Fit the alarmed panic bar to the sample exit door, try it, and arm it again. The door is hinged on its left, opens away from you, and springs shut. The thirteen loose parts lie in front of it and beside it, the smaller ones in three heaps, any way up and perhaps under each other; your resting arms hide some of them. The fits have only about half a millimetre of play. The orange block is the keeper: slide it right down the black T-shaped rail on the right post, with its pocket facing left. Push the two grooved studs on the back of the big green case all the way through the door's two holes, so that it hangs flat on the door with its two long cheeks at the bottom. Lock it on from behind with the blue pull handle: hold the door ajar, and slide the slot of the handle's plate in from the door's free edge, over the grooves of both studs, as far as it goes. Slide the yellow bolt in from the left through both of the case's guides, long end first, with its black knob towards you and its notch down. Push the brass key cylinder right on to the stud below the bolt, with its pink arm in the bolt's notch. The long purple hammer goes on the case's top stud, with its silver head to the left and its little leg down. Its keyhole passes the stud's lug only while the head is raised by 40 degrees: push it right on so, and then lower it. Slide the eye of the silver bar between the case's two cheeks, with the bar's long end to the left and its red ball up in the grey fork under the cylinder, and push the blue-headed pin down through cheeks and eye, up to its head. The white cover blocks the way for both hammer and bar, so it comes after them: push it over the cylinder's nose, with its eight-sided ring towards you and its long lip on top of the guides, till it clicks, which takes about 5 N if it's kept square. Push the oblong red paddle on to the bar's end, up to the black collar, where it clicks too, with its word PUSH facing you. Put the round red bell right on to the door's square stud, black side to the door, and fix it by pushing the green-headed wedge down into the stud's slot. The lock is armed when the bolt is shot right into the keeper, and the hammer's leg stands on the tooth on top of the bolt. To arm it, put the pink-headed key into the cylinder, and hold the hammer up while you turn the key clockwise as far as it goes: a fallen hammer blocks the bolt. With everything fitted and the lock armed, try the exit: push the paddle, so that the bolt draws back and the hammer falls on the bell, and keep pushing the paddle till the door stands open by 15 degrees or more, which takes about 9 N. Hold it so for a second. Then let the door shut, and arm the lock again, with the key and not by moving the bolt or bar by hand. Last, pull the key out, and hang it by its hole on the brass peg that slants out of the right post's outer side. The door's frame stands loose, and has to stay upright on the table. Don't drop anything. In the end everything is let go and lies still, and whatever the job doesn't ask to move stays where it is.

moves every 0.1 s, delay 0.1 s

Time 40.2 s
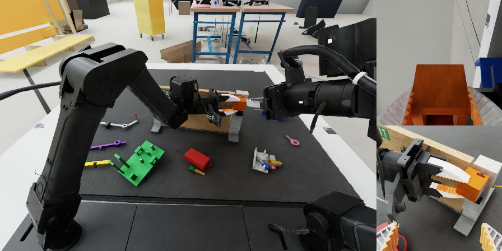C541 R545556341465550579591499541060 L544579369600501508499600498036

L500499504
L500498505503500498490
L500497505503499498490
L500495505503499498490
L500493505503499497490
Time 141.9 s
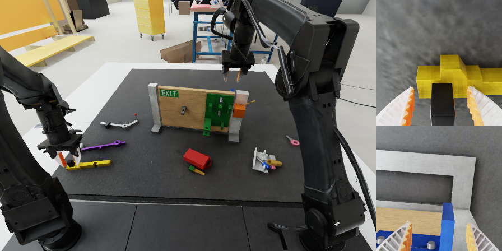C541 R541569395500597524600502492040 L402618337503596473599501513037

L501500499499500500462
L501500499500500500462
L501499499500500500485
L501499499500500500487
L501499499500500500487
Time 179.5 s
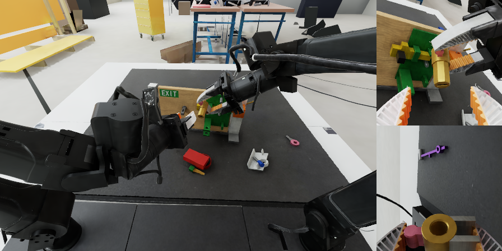C541 R511568349418556514557582509046 L500561335552513585580458457041

R494478509507498506490
R495480508507498505490
R496486506505499503490
R499494503503499502490
hold
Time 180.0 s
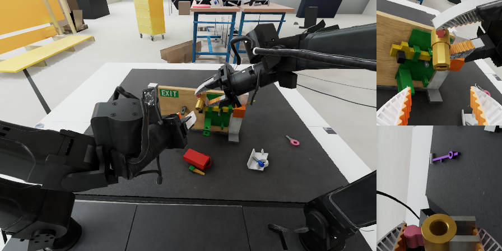C541 R509562351415551516553584514046 L500561335552513585580458457041

hold
hold
R501502500
R501502500
R500502500
R500502500
R500502500
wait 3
L503499503500501499500
L506497506
L512496513499501498500
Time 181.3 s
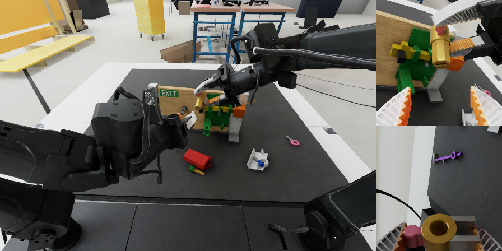C541 R509562352415550515552584515046 L501562335552514585580459457041

L516493519
L518488521500501496500
L519482520501502494500
L518481517502502494500
L517483517502502494500
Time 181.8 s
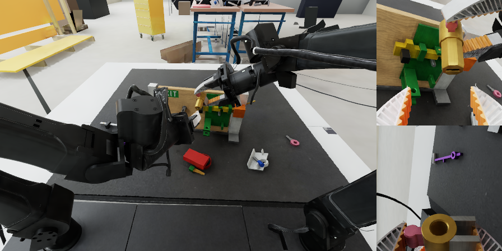C541 R509562352415550515552584515046 L504566342549517585583460460041

L517484516502502495500
L516484516502502495500
L515484515502502496500
L513485514502502496500
L511486511502502497500
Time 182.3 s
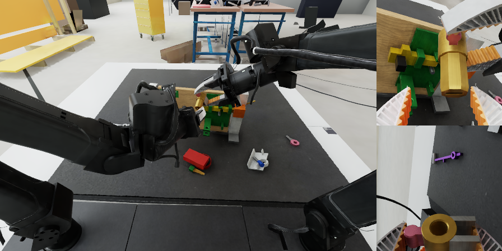C541 R509562352415550515552584515046 L507566347549517585582459461041

L509486509502501497500
L508485506502501497500
L507484505503501497500
L507485505503501497500
L507485505502501497500
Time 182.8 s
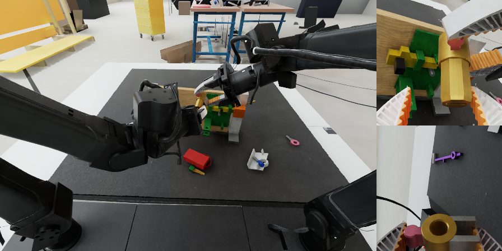C541 R509562352415550515552584515046 L508567349549518585582459461041

L506486505502501497500
L505487503502501498500
L503493501
L502497500
hold
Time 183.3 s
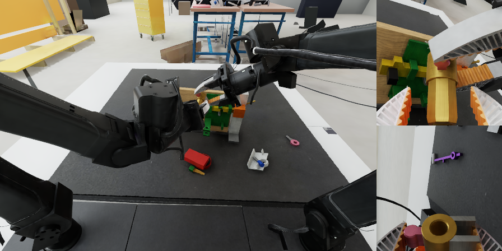C541 R509562352415550515552584515046 L509563350550515585581458460041

hold
hold
hold
L499501500500500500464
L499501500500500500464
L499501500500500500483
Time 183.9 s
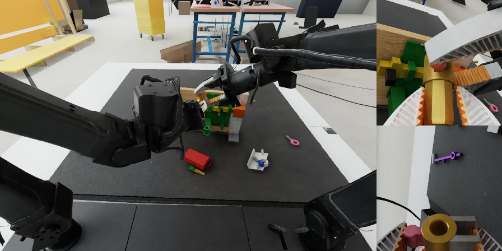C541 R509562352415550516552584515046 L510563350550515585581458460018

L500500500500500500489
L500500500500500500489
L500500500500500500489
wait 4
R500500500500500500527
R499500501500500500527
R499500501500500500520
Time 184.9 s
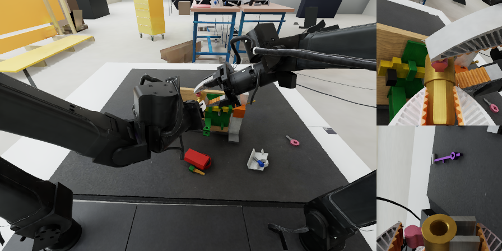C541 R509562352415550516552584515062 L510563350550515585581458460018

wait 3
R504498500
R508495499
R518489496
R527482493
R535480488500500497500 L500500500
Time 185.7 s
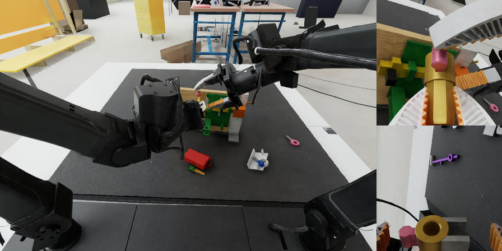C541 R512562353416551517553583515072 L510563350550515585581458460018

R538478483502499495500
R545485494512504486500
R551493509520510479500
R566499519527517468500
R580501524531523461500
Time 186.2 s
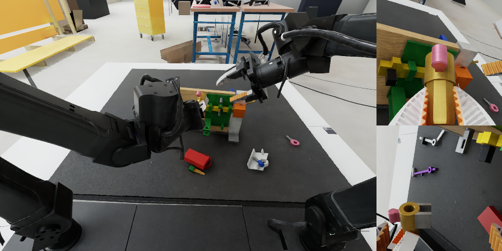C541 R528559356425558531565573520072 L510563350550515585581458460018

R592502518529527456500
R598501513527529455500
R596496506523529457500
R592492500519529459500
R576489495514524467500
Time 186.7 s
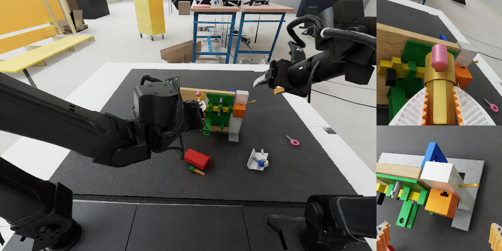C541 R560559361473567569595528510072 L510563350550515585581458460018

R562489492511520473500
R541492492507514483500
R524495492505509490500
R514495495503505494500 L500501499
R510496497503504496500 L500502499
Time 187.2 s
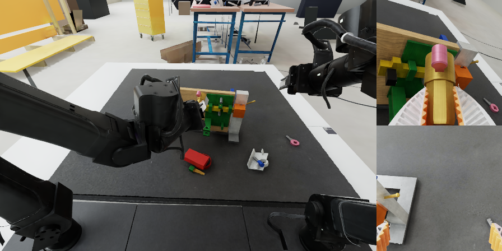C541 R577558359502563577600504494072 L510563350550515585581458460018

R508495498503503497500 L498509500498499505490
R506495498503503498500 L497517501496497509490
R506495498503503498500 L499535505492492523490
R506496498503503498500 L501548510489487535490
R505496498502503498500 L504554513490483548490
